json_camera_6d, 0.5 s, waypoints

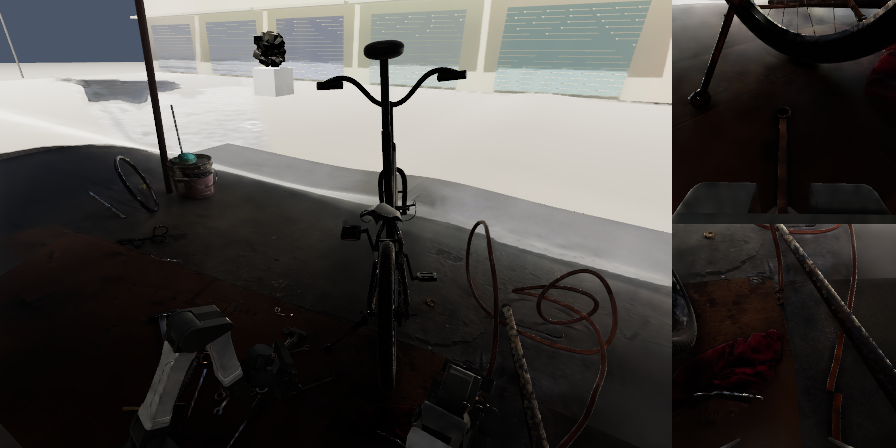R 240 437 729, 42 37 83, 82 25 -52, 73. L -122 528 1142, 81 24 54, 42 40 -81, 7. Camera 1010, 0 -90 -45
{"right": {"position": [0.240, 0.437, 0.729], "rotation": [0.397, -0.897, 0.194, 0.815, 0.248, -0.523], "gripper": 0.073}, "left": {"position": [-0.122, 0.528, 1.142], "rotation": [0.411, -0.884, -0.221, 0.424, 0.400, -0.812], "gripper": 0.007}}

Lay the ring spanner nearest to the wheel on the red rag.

{"right": {"position": [0.239, 0.437, 0.729], "rotation": [0.398, -0.897, 0.194, 0.815, 0.248, -0.523], "gripper": 0.073}, "left": {"position": [-0.124, 0.492, 1.124], "rotation": [0.425, -0.885, -0.192, 0.446, 0.389, -0.806], "gripper": 0.000}}
